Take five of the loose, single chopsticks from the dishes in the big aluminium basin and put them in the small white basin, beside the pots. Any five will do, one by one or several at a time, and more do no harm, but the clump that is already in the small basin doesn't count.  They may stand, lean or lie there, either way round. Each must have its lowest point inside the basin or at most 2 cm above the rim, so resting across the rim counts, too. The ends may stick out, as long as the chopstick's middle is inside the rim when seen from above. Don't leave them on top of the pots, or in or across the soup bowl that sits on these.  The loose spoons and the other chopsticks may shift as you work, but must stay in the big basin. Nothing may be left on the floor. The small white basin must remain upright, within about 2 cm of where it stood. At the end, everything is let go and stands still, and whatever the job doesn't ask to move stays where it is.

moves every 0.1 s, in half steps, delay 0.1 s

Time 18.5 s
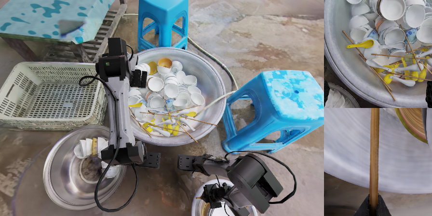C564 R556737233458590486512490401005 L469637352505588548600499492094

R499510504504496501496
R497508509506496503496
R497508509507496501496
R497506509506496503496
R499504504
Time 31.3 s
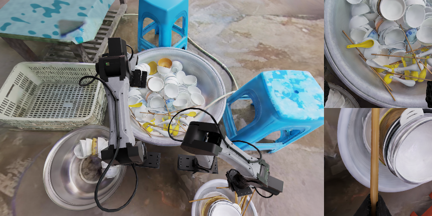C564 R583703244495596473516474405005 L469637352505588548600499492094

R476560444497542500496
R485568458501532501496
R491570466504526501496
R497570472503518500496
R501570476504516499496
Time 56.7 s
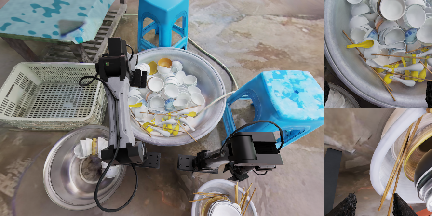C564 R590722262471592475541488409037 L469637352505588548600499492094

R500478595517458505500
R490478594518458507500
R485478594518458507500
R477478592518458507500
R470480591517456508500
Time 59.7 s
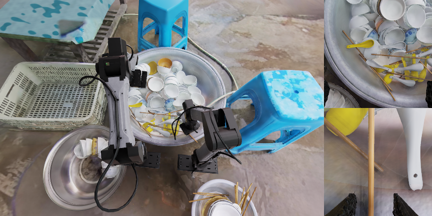C564 R543727324505600495587498550037 L469637352505588548600499492094

R483538514506502511500
R482534516506502511500
R482534516506502511500
R483534512506502511500
R485534510504502510500
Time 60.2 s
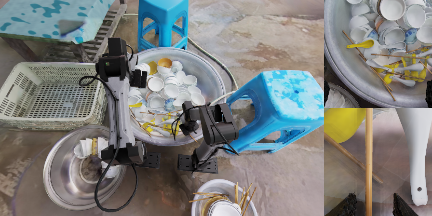C564 R543731325505600496587498550037 L469637352505588548600499492094

R485526510504502510500
R483520512506502511500
R483516512506502511500
R483514509504502510500
R485514507504502510500
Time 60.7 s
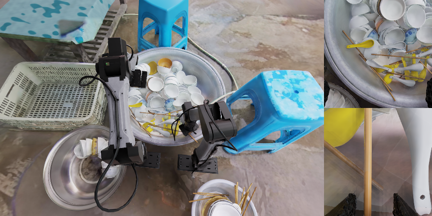C564 R542733325505600496587497550037 L469637352505588548600499492094

R485514507504502510500
R487512504503500508500
R490508504502500507500
R494504506
R497502503
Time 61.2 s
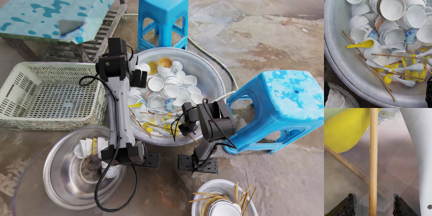C564 R541735326501600498587500549037 L469637352505588548600499492094

hold
hold
hold
hold
R503498500499500499463
R501498499499500499463
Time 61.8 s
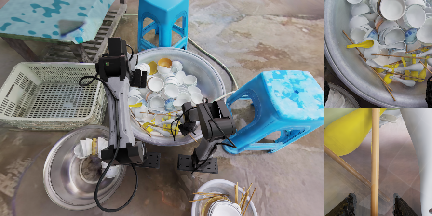C564 R540735326500600498587501549026 L469637352505588548600499492094

R501498499499500499486
hold
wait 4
R507480493493500496496
R511462486486500492496
R518432478479502488496
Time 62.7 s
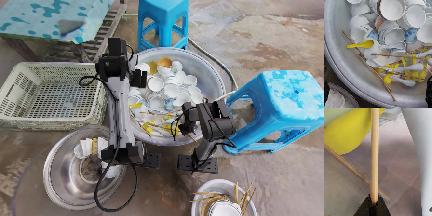C564 R540735326500600497587501549005 L469637352505588548600499492094

R525408471474504483496
R542386477481514488496
R558376475486526489496
R574378469491538492496
R577382469494544494496
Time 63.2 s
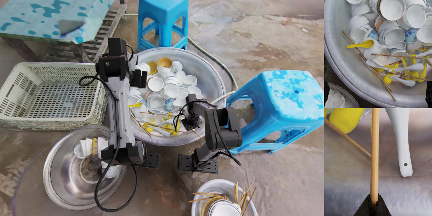C564 R546717326503599488591502541005 L469637352505588548600499492094

R579394465494546494496
R577404463491548494496
R574420458490546493496
R571432455489546492496
R570446448489546492496
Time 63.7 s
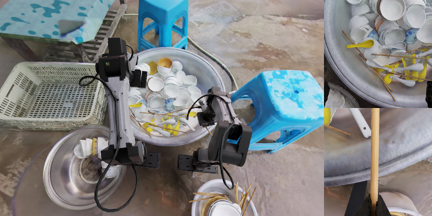C564 R562699323499599486600502508005 L469637352505588548600499492094

R571452447490548490496
R571460444491548489496
R571464441491548489496
R568470438493548487496
R567474434491548486496
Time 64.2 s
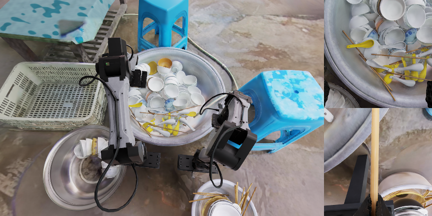C564 R575694314496598481597500477005 L469637352505588548600499492094

R563478430490546487496
R560478427488546486496
R554480424487546485496
R551484421484544485496
R545486416483546486496
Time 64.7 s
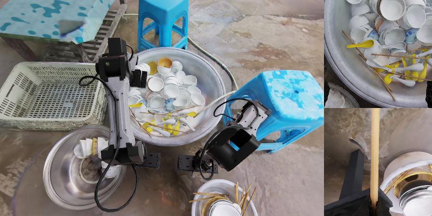C564 R588693299492597477582493443005 L469637352505588548600499492094

R541488412481546488496
R531490410480546492496
R524492409479546493496
R513492406477546498496
R506492405479546499496
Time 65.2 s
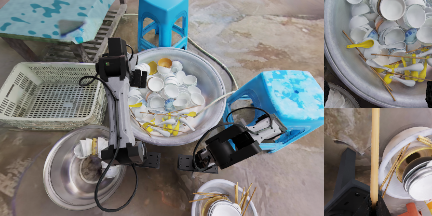C564 R596692283488595473557485420005 L469637352505588548600499492094

R494492405477546500496
R486490405477546503496
R476490410477546506496
R466488411479546507496
R460490417479546505496
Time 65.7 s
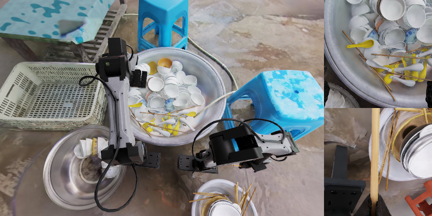C564 R595692265478593471527477406005 L469637352505588548600499492094

R459492421480546503496
R462508424483546497496
R466524426487544493496
R472546434491538489496
R485560441493530485496
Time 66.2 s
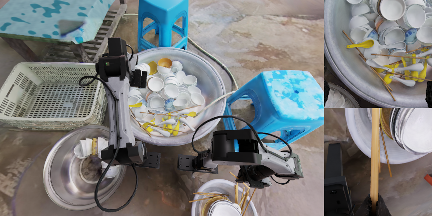C564 R588694251467591476495473404005 L469637352505588548600499492094

R492572453494520483496
R497578460496512485496
R505576469497506486496
R512572473500504486496
R518568476501502484496
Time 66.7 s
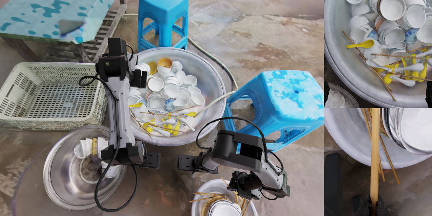C564 R582707244467592481478473406005 L469637352505588548600499492094

R518566478501500484496
R517566480501498484496
R517564483500498486496
R518562481500498486496
R518562481498498484496
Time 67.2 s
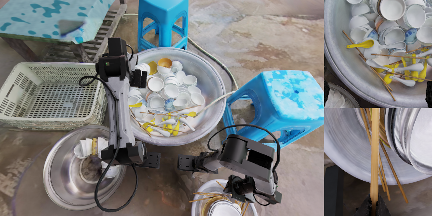C564 R582719241470594484474476406005 L469637352505588548600499492094

R514566483500498486496
R511570486500498489496
R505572489503498491496
R503568491501498493496
R501560493501498493496
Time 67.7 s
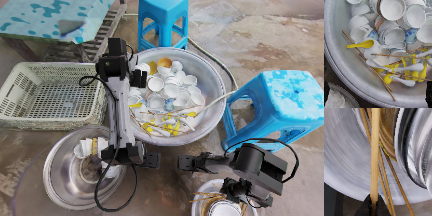C564 R581732239471595488472479406005 L469637352505588548600499492094

R507538493498496493496
R508532494498496493496
R507530496498498493496
R501532499
R497530500
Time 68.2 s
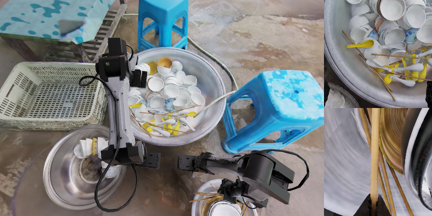C564 R581740239472595489472480406005 L469637352505588548600499492094

R499526499500498497496
R499524499
R499524499
R500522500
R500516500
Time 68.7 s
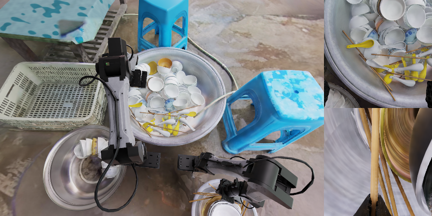C564 R580744239472595489472481406005 L469637352505588548600499492094

R500512500
R500508500
R497506503
R496506501
R496506501
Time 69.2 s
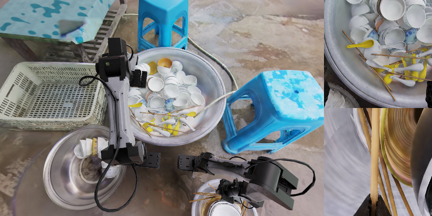C564 R581745238472595489472481406005 L469637352505588548600499492094

R497504503
hold
hold
hold
hold
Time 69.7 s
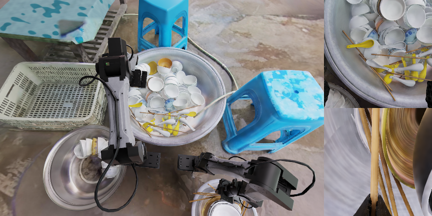C564 R580746239473596488472481406005 L469637352505588548600499492094

hold
R499500501501500501514
R497500500501500501513
R499500499501500501510
hold
hold
